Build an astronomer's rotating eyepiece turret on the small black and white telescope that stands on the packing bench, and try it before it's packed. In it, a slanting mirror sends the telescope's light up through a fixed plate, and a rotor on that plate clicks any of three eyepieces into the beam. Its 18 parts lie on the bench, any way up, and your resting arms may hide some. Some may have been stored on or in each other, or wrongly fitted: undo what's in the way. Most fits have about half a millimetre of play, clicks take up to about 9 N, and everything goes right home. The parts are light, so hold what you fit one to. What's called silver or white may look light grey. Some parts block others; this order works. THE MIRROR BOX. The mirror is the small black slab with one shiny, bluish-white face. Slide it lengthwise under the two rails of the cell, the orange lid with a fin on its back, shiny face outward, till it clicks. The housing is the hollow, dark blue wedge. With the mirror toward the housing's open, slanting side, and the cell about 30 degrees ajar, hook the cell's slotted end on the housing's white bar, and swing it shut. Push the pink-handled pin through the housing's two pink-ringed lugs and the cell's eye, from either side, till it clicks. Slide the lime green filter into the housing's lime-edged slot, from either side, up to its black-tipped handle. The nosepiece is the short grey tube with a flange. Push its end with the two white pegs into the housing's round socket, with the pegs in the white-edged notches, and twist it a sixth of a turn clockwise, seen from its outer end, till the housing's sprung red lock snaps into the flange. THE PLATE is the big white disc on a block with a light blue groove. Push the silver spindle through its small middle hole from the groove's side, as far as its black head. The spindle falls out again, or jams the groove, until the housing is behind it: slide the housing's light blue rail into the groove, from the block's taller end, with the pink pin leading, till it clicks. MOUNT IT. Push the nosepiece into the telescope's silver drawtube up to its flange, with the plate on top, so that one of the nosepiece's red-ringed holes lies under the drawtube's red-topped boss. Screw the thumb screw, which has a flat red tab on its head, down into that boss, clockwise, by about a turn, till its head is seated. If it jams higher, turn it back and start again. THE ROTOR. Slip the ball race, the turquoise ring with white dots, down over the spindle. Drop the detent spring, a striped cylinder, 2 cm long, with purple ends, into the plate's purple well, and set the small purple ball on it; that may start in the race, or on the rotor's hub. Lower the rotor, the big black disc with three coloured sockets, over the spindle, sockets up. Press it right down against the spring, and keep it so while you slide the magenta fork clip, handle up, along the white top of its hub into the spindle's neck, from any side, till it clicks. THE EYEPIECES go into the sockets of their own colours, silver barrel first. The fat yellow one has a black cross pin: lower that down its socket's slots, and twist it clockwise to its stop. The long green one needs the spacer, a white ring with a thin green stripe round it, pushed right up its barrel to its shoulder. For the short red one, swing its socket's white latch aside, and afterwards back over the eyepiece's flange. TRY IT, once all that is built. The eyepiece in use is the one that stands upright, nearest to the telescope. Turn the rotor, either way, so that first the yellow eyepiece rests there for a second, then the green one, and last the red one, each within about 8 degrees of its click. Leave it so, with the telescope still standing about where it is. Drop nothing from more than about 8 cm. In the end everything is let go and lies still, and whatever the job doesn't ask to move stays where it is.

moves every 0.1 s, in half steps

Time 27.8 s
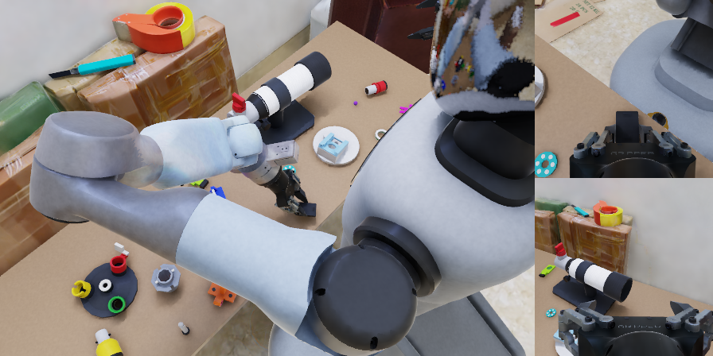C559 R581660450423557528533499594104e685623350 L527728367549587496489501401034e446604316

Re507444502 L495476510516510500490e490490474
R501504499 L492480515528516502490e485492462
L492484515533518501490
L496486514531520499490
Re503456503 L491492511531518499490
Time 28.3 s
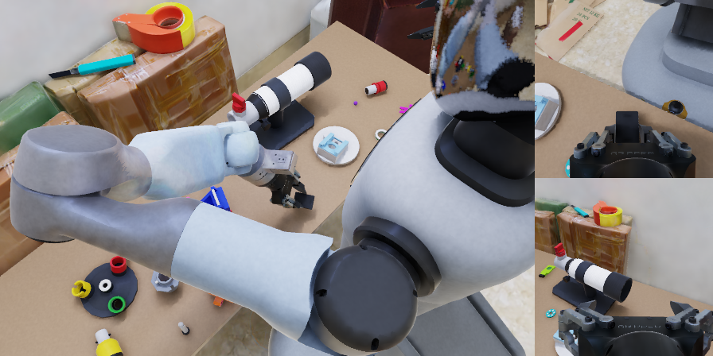C559 R581660450423557528533499594104e685617350 L525725372549587511474526407034e444602309

Re503454503 L491492511531518502490
R501504499 L491492508531518502490
L492490509531520499490
L488492508530520500490
Re500470503 L490492509530518500490
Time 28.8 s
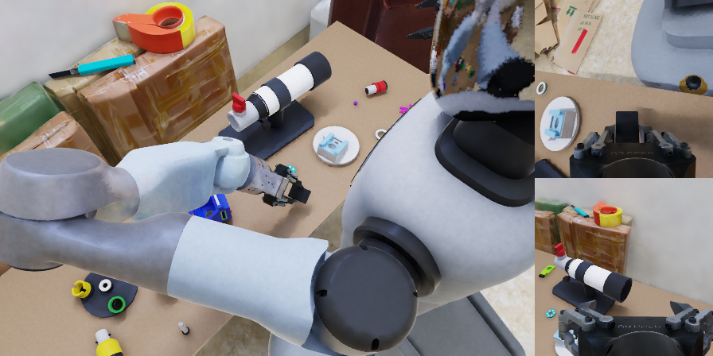C559 R581660450423557528533499594104e686613351 L522723375551582527458551425034e441602301

Re500466503 L491490508530518500490
L490490506530518500490
L490488506530520500490
L488488505528520499490
L487488506527520500490
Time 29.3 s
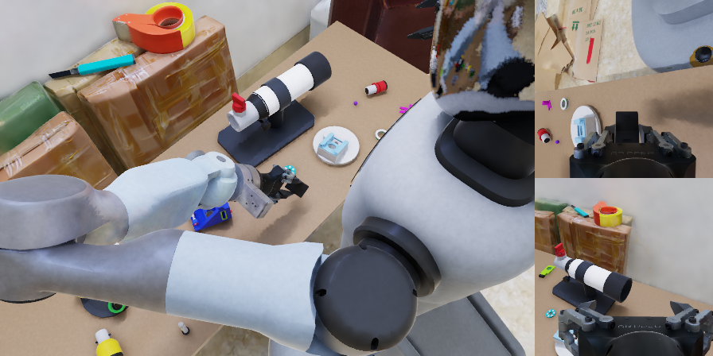C559 R581660450423558528533499594104e686609351 L520719378557573538446568451034e439604293

L484490506528518502490
L485486508530520500490
L483486505528520502490
L481486506528520502490
L483484505528520502490
